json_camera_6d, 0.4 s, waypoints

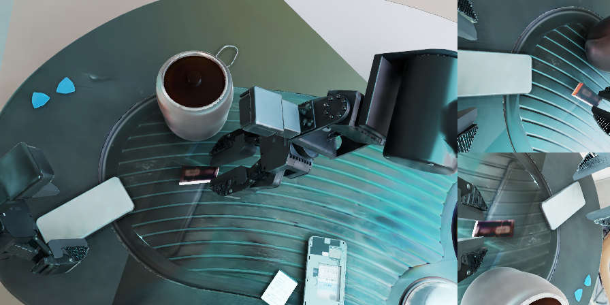R -18 30 720, -71 29 64, -4 -93 38, 22. L -231 95 689, 37 8 92, 54 79 -29, 82. Camera 708, 5 -38 -92
{"right": {"position": [-0.018, 0.030, 0.720], "rotation": [-0.705, -0.243, -0.666, -0.036, -0.926, 0.376], "gripper": 0.022}, "left": {"position": [-0.231, 0.095, 0.689], "rotation": [0.751, -0.610, -0.250, 0.545, 0.788, -0.287], "gripper": 0.082}}

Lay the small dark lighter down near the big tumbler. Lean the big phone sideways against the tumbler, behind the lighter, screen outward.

{"right": {"position": [-0.017, 0.030, 0.731], "rotation": [-0.706, -0.245, -0.664, -0.034, -0.925, 0.378], "gripper": 0.000}, "left": {"position": [-0.224, 0.097, 0.706], "rotation": [0.748, -0.614, -0.252, 0.546, 0.785, -0.294], "gripper": 0.082}}
